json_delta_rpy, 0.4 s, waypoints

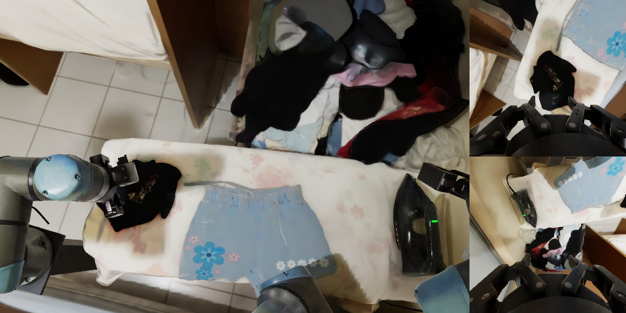R 376 -463 422, 47 -1 -88, 2 100 1, 88. L 231 178 132, 10 7 -99, -82 -55 -12, 77. Camera 161 -147 984, 26 7 -96, 27 -96 0

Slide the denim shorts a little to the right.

{"left": {"position": {"x": 2.8, "y": 8.6, "z": 20.9}, "rotation": {"roll": -2.4, "pitch": 3.6, "yaw": -0.1}, "grip": 1.00}}
